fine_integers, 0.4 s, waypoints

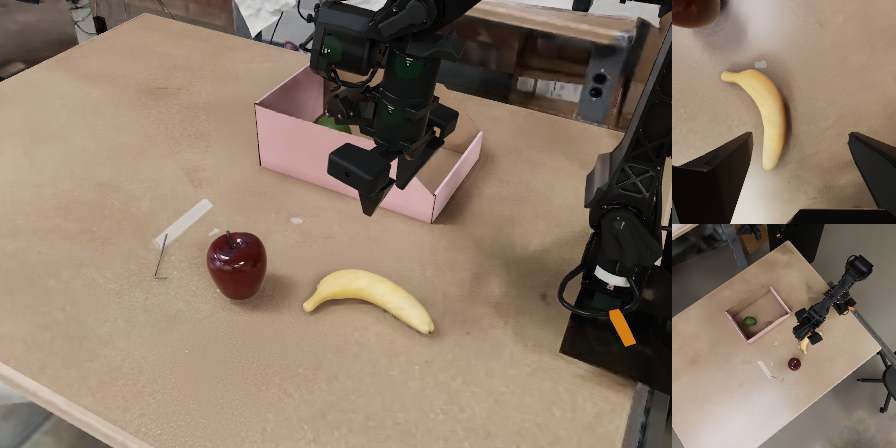R 265 50 144, 10 2 -99, -13 -99 -3, 67. Camera 9 638 607, 38 -68 -63, -87 -49 2
26484,5026,14351,-31079,2001,-1580,6656

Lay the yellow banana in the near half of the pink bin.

24895,7918,10264,-31272,640,-1206,6518
